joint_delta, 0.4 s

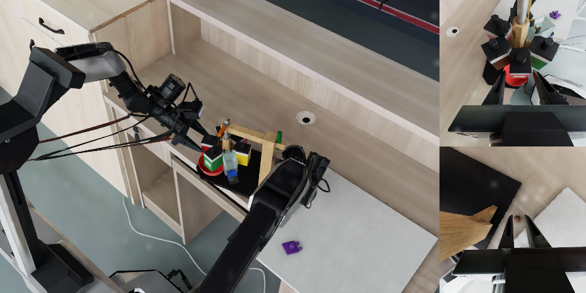R joints 6 161 -107 -10 25 -30, 577 -198 29, 51 49 -71, 70 -72 0, 21. L joints -24 141 -79 -23 -31 32, 456 33 133, 32 -73 -60, -92 -39 -1, 51. Camera -151 -547 1073, 50 43 -75, 65 -76 0

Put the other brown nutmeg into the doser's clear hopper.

R499509496497504499501 L497502492502502493449
